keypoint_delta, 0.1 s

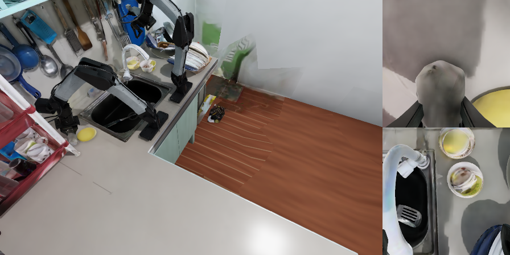R -282 509 1064, -39 90 21, 47 0 88, 98. L -648 803 562, -23 96 -16, 82 28 50, 29. Camera 962, 0 80 60, 100 0 0

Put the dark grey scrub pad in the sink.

R500500500 L521459508489497495507502506
